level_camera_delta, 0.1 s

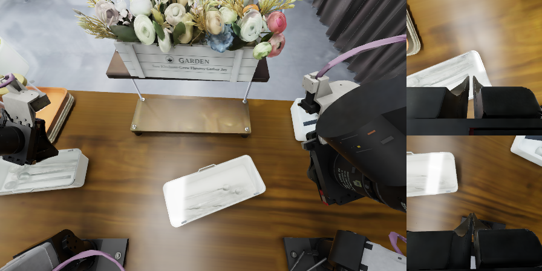R 193 309 87, -4 86 51, 95 -14 29, 0. L -390 413 174, 11 85 51, 96 4 -27, 5. Camera 546, 0 89 46, 100 0 0

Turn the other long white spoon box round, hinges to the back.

R492511487511500504500 L537493514503522508495
